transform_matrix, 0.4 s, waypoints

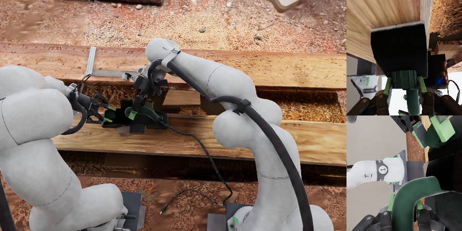R 376 226 138, -85 38 -36, 39 -1 -92, 31. L 390 335 82, -8 -80 -60, 99 -11 2, 42. Camera 30 35 1112, 35 2 -94, 10 -100 1
right matrix: 0.353 0.386 -0.852 0.376 0.926 -0.015 0.377 0.226 0.133 -0.922 -0.363 0.138; gripper: 0.031
left matrix: 0.086 0.993 -0.078 0.390 0.596 -0.114 -0.795 0.335 -0.799 0.022 -0.601 0.082; gripper: 0.042

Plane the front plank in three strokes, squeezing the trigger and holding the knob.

right matrix: 0.353 0.385 -0.853 0.376 0.926 -0.015 0.377 0.226 0.132 -0.923 -0.362 0.138; gripper: 0.073
left gripper: 0.073
